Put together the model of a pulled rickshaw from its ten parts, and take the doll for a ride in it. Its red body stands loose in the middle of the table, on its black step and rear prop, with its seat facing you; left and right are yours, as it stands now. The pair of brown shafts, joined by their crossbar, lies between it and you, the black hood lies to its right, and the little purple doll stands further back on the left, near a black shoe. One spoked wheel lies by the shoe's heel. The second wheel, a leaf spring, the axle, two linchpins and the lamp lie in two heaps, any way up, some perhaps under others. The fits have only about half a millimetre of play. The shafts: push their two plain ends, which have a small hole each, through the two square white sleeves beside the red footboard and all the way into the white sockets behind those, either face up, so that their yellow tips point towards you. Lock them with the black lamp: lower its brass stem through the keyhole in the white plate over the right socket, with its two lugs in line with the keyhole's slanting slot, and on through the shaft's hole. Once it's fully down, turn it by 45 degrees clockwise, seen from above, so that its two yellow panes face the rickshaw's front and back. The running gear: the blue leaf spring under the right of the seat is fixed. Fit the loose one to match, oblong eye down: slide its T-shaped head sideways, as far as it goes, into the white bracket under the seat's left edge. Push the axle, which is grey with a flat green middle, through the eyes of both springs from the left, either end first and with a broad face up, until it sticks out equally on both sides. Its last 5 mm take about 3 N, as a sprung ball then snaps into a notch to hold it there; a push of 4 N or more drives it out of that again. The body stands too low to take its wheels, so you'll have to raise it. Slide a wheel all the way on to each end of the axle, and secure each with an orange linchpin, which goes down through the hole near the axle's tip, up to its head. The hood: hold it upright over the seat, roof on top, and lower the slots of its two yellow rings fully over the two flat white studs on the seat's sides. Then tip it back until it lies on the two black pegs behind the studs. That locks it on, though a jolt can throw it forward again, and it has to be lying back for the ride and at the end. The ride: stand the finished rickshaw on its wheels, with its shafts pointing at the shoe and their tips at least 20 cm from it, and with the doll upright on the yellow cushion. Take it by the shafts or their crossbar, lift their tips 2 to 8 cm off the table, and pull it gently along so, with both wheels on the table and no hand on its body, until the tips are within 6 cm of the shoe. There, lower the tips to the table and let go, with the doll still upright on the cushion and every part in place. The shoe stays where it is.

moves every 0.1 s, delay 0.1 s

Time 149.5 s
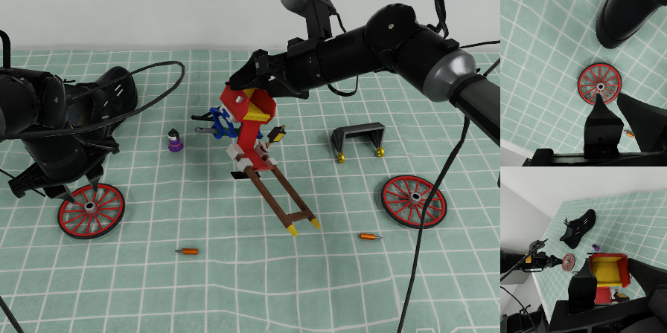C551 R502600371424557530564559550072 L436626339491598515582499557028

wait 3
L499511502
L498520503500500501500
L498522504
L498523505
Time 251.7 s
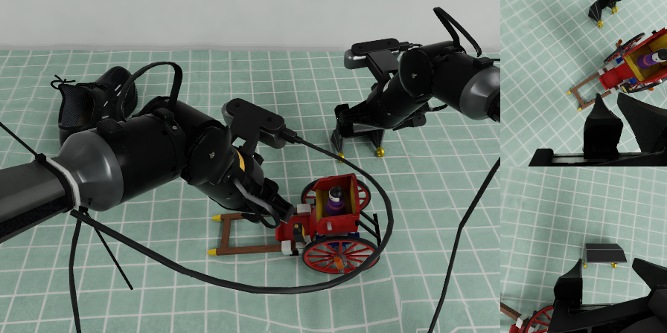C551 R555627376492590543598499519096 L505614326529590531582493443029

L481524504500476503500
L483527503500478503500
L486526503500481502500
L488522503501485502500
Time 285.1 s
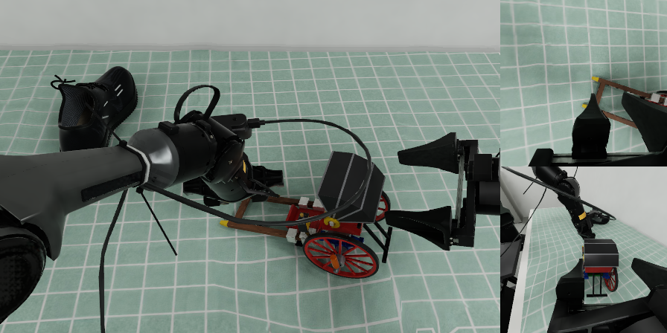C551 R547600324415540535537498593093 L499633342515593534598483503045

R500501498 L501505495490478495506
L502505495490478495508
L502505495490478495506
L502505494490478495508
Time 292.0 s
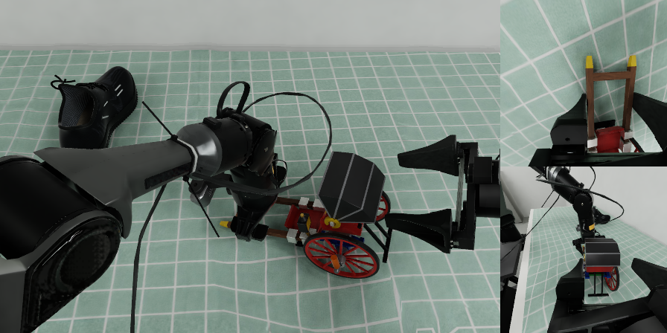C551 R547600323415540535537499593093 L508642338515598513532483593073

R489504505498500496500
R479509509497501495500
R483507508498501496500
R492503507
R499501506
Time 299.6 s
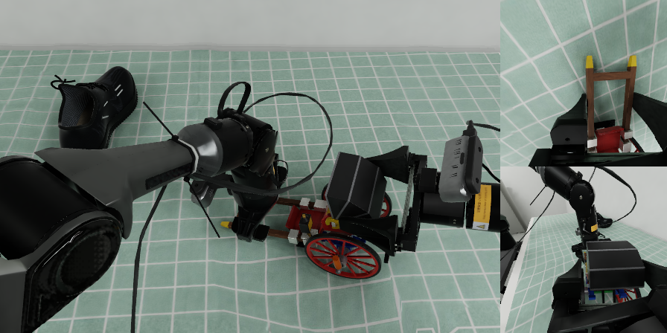C551 R536609328412531535538503593099 L508642338515598513531483593073

R497490502504499501500
R497491502504499501500
R506489498503499501500
R515487494
R514489493
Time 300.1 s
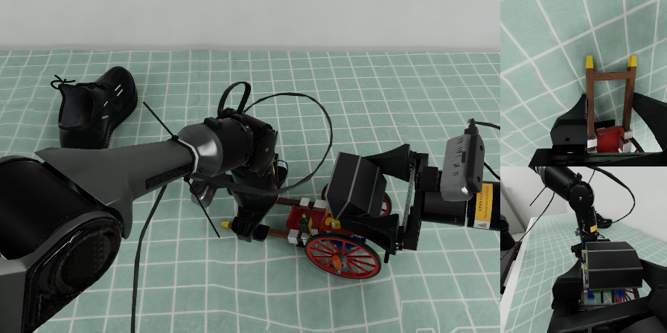C551 R537608328412531535538502593099 L508642338515598513531483593073

R514491491
R514493489
R515493489
R510495490
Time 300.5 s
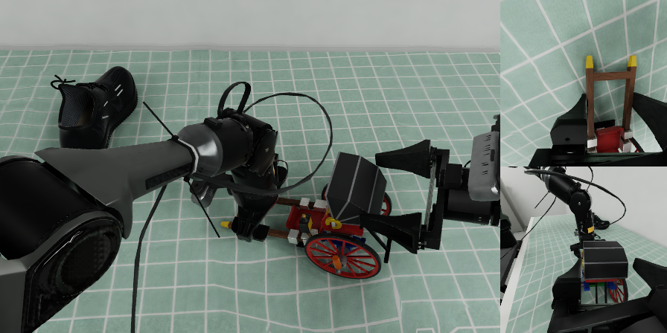C551 R542605327412531536538500592099 L508642338515598513531483593073

R508495491499500500500
R508496492
R509496492499500500500
R508496492
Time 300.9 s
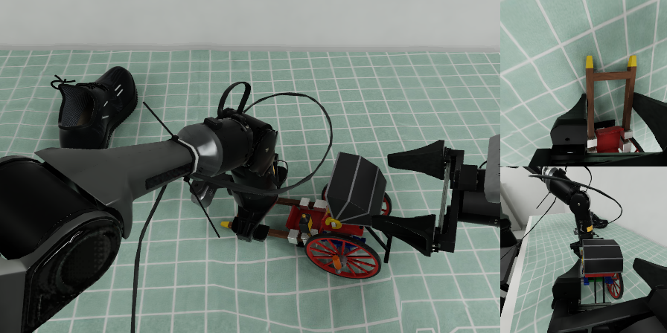C551 R545604325413532538539499592099 L508642338515598513531483593073

R508496492499500500500
R508496492
R505498493500501500500
R502499494
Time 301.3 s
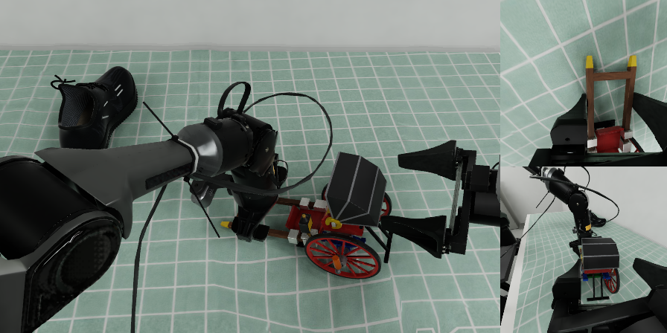C551 R548603324415534540542499591099 L508642338515598513531483593073

R500499495
R500498496
R500498496
R500498496
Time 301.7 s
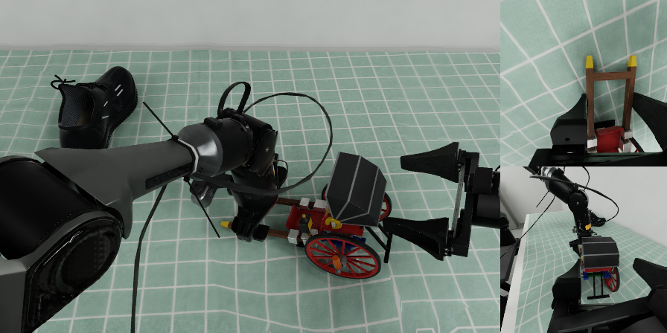C551 R548603324415534540542499591099 L508642338515598513531483593073

R499499497
R499499498
hold
hold
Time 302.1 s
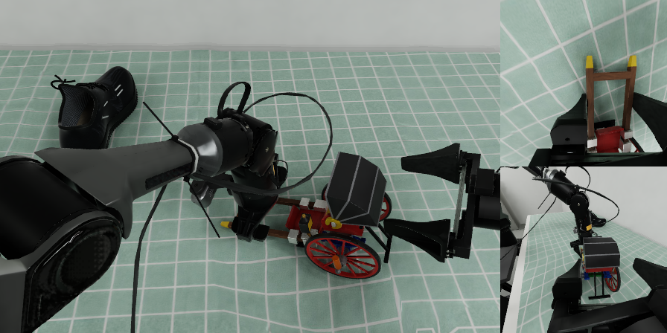C551 R548603323415533540542499591099 L508642338515598513531483593073

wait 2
L499496501
L498493501
L498488502
L498483502
L498479501
L499476501
L500476502
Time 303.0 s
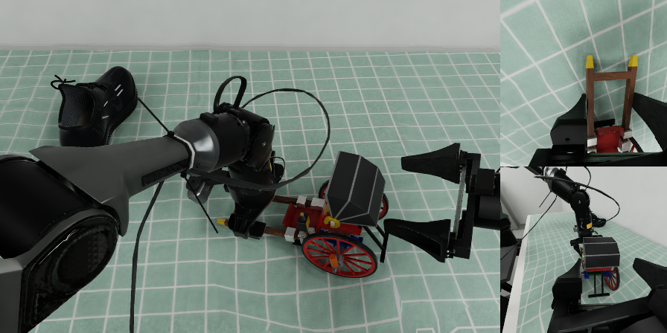C551 R548602323415533540542499591099 L506640338514598512531484594073

L502478502
L499482504
L496485505
L491487507
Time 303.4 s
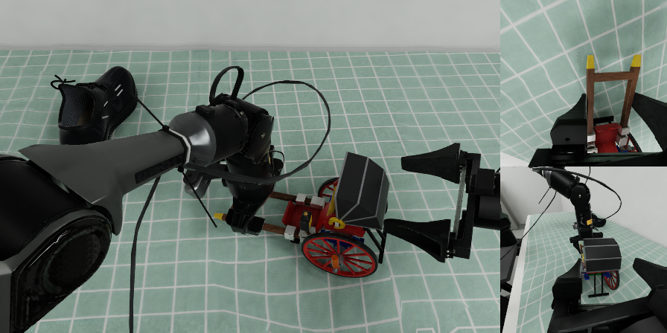C551 R548602323415533540542499591099 L506637338514598512532485594073

L486488508
L480489510
L476490511
L475491512
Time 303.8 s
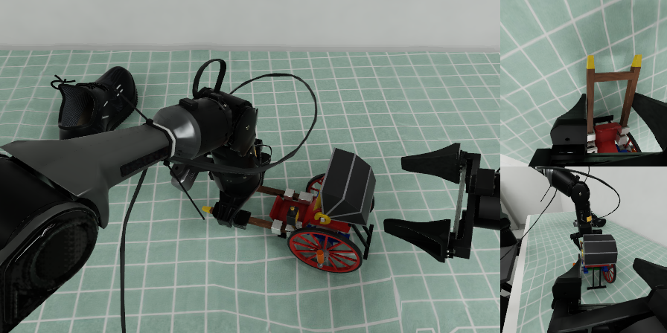C551 R548602323415533540542499591099 L500637341513598512533484593073

L475491512
L475491511
L475491511
L475491511
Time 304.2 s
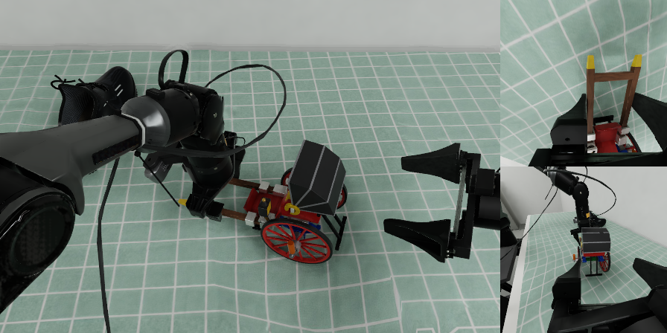C551 R548602323415533540542499591099 L490637344513599511532485593073

L475491511
L475491511
L475492512
L475492512
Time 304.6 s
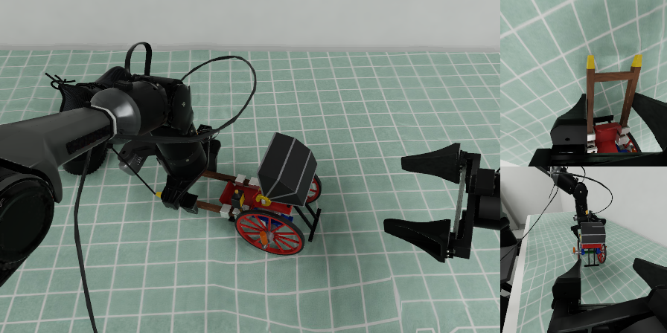C551 R548602323415533540542499591099 L480637348513598512532485593073

L475491512
L475491513
L476492513
L476492513502500499500
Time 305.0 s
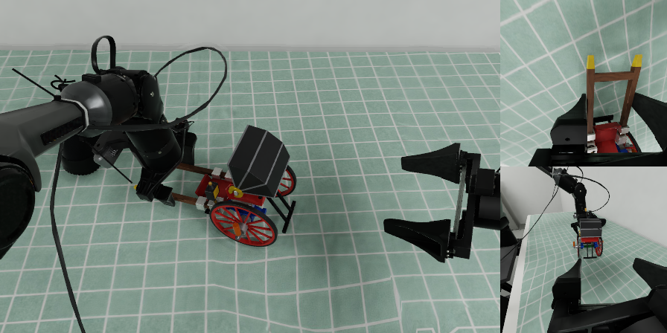C551 R548602323415533540542499591099 L470636352514598512532484593073

L476493514
L475493514
L475494514
L478494513
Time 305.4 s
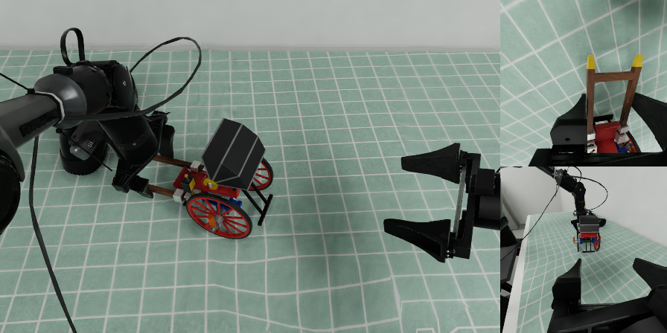C551 R548602323415533540542499591099 L461636355513598513532484593073

L482494512
L487494510
L491495508
L497496506
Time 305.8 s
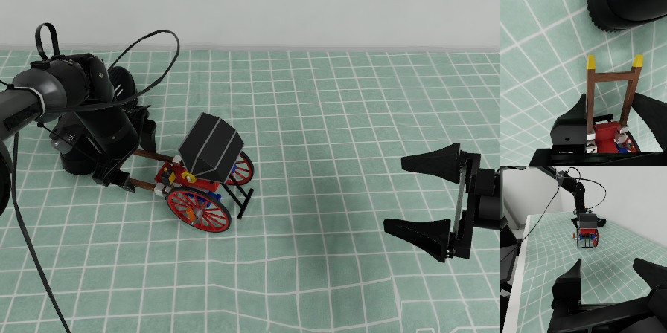C551 R548602323415533540542499591099 L453636358513598513532484593073

L501497505
L504500504
L505502504
L505505503
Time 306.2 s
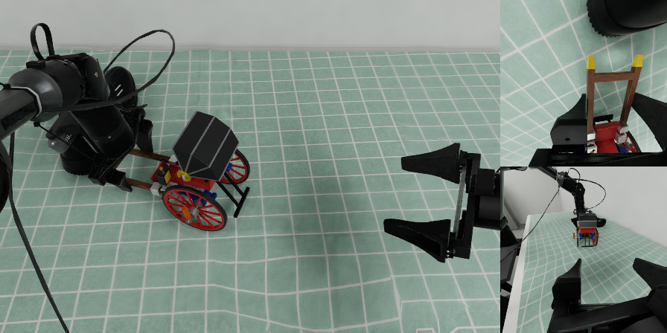C551 R548602323415533540542499591099 L452636358514598512532484593073

L505509502
L505510502
L505511502
L504509502
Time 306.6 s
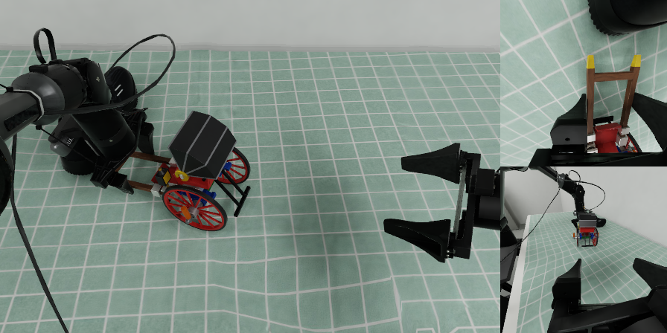C551 R548602323415533540542499591099 L452638358514598513532483593073

L505509501
L505509501
L505507501
L506505500
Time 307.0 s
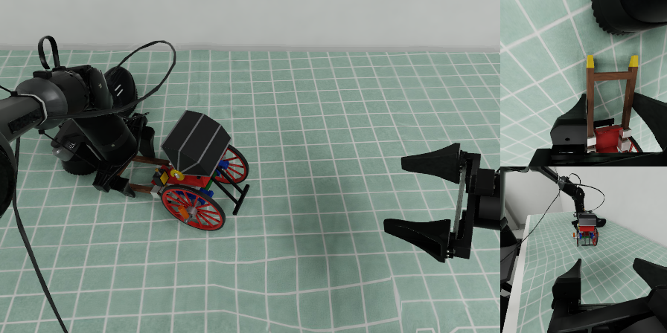C551 R548602323415533540542499591099 L452641359514598513531483593073

L506504500
L506503500
L505502500
L505502500
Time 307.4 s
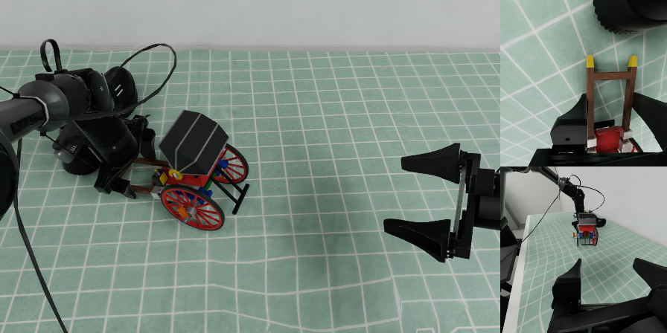C551 R548602323415533540542499591099 L453642359514598513531483593073

L505502500
L505501500
L504501500
L503501500
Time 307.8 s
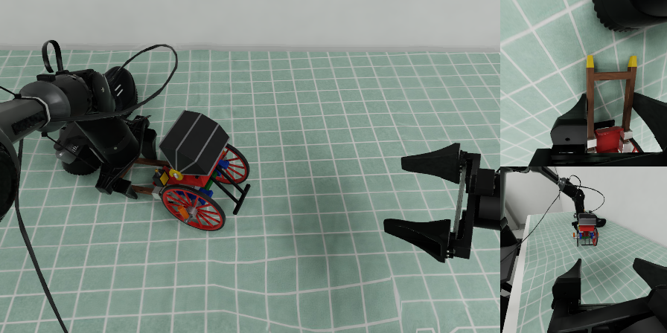C551 R548602323415533540542499591099 L453642359514598513532483593073

hold
hold
hold
L500500500500500500514
hold
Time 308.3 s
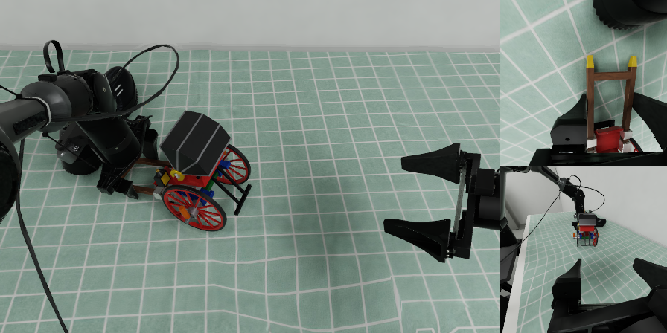C551 R548602323415533540542499591099 L454642359515598514532482593075

L499500499499500500512
L498501498499500501505
L498502498
L498502498
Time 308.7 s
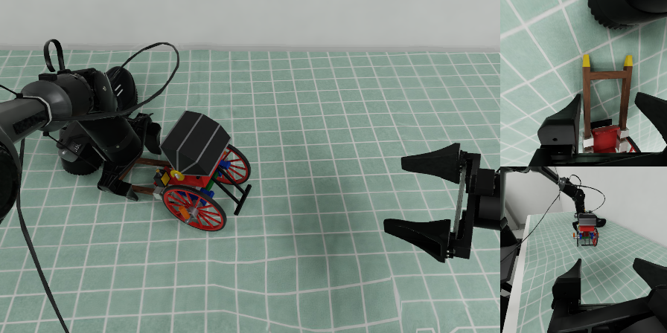C551 R548602323415533540542499591099 L454641360515598515531481593089

L498502498
L498501498
L497490497
L495478495
L494467494500503501500
L494456498503504501500
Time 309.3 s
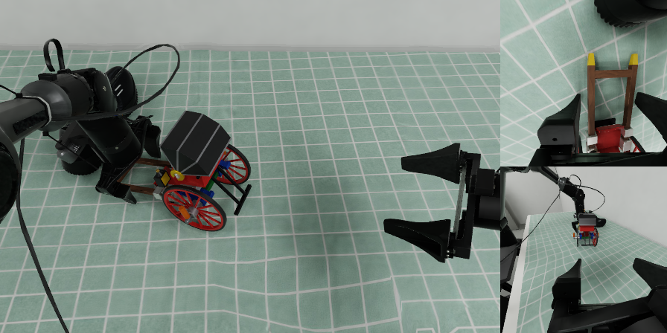C551 R548602323415533540542499591099 L454641357515598511533484593090

L498455502506511501500
L501458505507516502500
L503463505507520503500
L504466504507520503500
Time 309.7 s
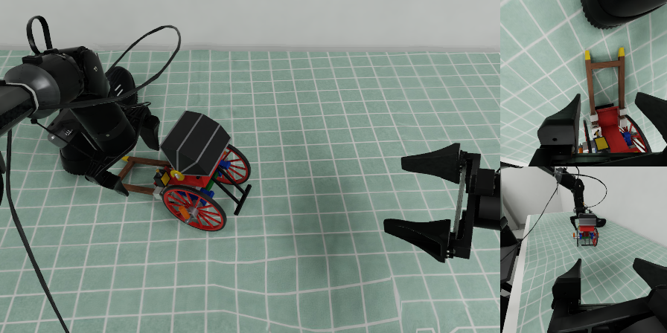C551 R548602323415533540542499591099 L454632356515598510544484589090

L504467503508521503500
L506467503508522503500
L506466503508522503500
L506466503508522503500
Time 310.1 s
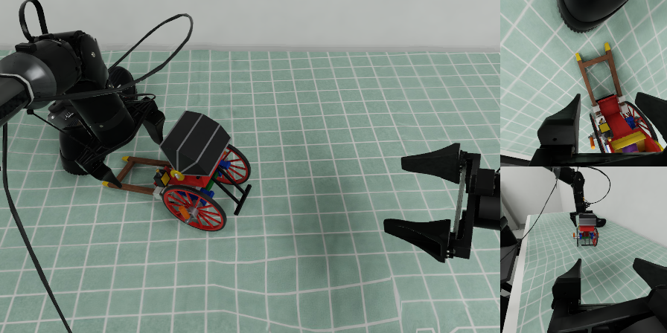C551 R548602323415533540542499591099 L456626355515598509563483576090

L504472504507515502500
L502478505507508501500
L500482506506503500500
L500483506505501500500
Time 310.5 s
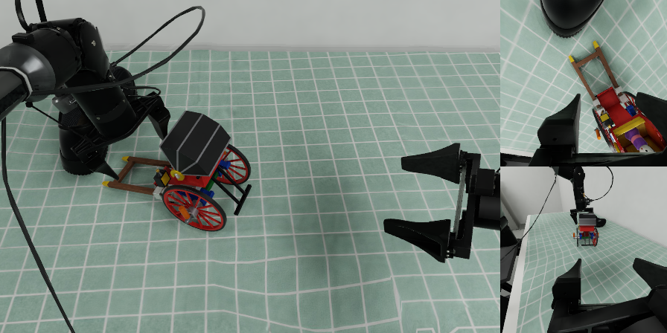C551 R548602323415533540542499591099 L457622354514598510574483565090

L500484505505501500500
L500484506505501500500
L500486505504501500500
L500491503
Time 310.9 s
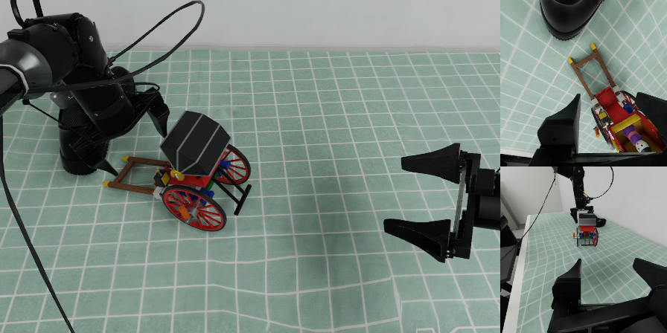C551 R548602323415533540542499591099 L457620355514598512574481564090

L500496501
hold
hold
hold
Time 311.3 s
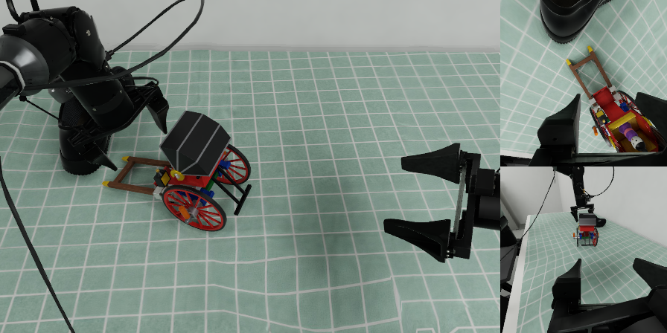C551 R548602323415533540542499591099 L457618356514598514575480563090

hold
hold
hold
hold
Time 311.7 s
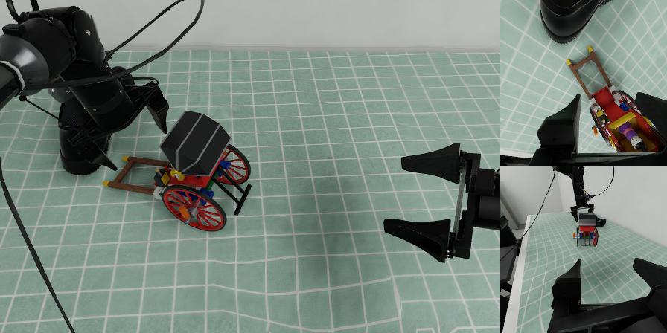C551 R548602323415533540542499591099 L457618356514598514575480563090

hold
hold
hold
hold
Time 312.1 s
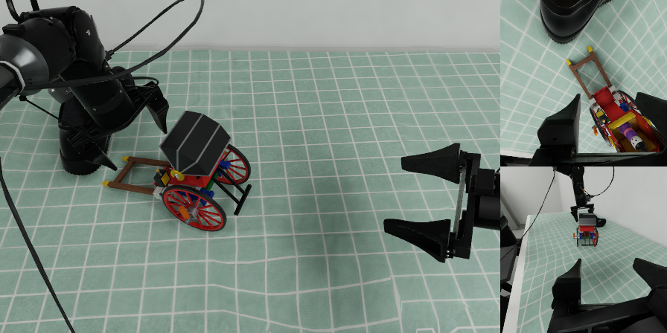C551 R548602323415533540542499591099 L457618356514598514575480563090

hold
hold
